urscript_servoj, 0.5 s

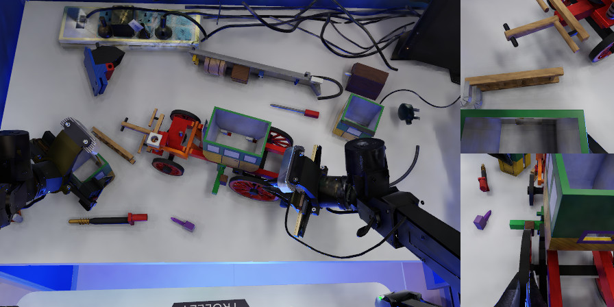R joints 13 74 26 3 -48 -40, 246 -116 89, 26 83 -49, 95 -30 0, 8. L joints -1 82 30 0 30 35, 310 214 43, 49 -51 -71, -72 -70 0, 86. Camera -4 10 856, 38 -7 -92, -4 -100 6
servoj([0.2293, 1.2999, 0.4523, 0.0520, -0.8405, -0.6977]) # right
rq_move(232) # right
servoj([-0.0159, 1.4238, 0.5157, -0.0074, 0.5215, 0.6160]) # left
rq_move(6) # left

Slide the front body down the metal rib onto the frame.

rq_move(255) # right
servoj([-0.0178, 1.4239, 0.5156, -0.0061, 0.5194, 0.6135]) # left
rq_move(172) # left
